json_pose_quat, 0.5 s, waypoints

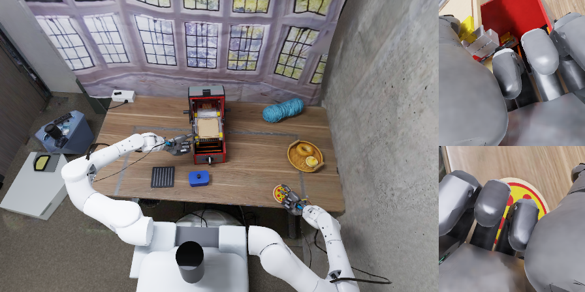R 360 -393 58, 68 71 -16, 10 12 99, 53, tips -50 -133 238, -48 -199 239, -15 -137 142, 7 -135 145, 23 -142 130. L 568 79 201, 29 -96 0, -1 0 -100, 49, tips -42 135 233, -40 195 234, -12 139 145, 10 140 147, 28 145 133. Camera -161 -49 1350, 52 0 -86, 4 -100 2
{"right": {"position": [0.360, -0.393, 0.058], "rotation": [0.246, 0.281, 0.708, 0.600], "gripper": 0.053, "thumb": [-0.050, -0.133, 0.238], "index": [-0.048, -0.199, 0.239], "middle": [-0.015, -0.137, 0.142], "ring": [0.007, -0.135, 0.145], "little": [0.023, -0.142, 0.130]}, "left": {"position": [0.568, 0.079, 0.201], "rotation": [0.103, -0.106, 0.700, -0.699], "gripper": 0.049, "thumb": [-0.042, 0.135, 0.233], "index": [-0.040, 0.195, 0.234], "middle": [-0.012, 0.139, 0.145], "ring": [0.010, 0.140, 0.147], "little": [0.028, 0.145, 0.133]}}

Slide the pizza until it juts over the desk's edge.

{"right": {"position": [0.319, -0.393, 0.051], "rotation": [0.238, 0.280, 0.711, 0.600], "gripper": 0.056, "thumb": [-0.050, -0.134, 0.238], "index": [-0.048, -0.198, 0.239]}, "left": {"position": [0.567, 0.079, 0.201], "gripper": 0.052, "thumb": [-0.041, 0.135, 0.233], "index": [-0.040, 0.194, 0.233]}}
